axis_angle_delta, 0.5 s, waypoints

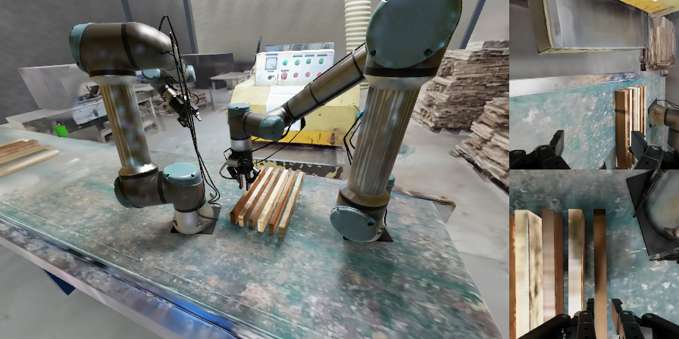R 108 116 89, 0 0 -100, 28 96 0, 24. L 441 400 232, -24 -66 -71, -24 -67 71, 81. Camera -564 -2 571, 85 9 -51, 9 -100 -4

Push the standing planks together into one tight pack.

right position: 3.1 -1.2 -0.5; rotation: -0.96 0.28 0.00 22.2; gripper: 8.7
left position: 0.0 0.1 -0.1; rotation: -0.07 -0.01 1.00 0.4; gripper: 8.0
